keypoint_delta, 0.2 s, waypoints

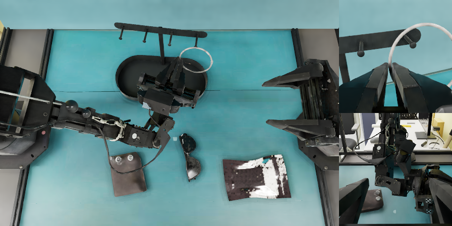R 181 385 137, -100 0 2, 2 -2 100, 65. L 20 513 292, 33 -14 93, 94 2 -33, 3. Camera 695, -1 96 29, 100 1 0

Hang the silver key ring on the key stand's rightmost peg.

R500500500500499501500499501 L500505520496500501504500499
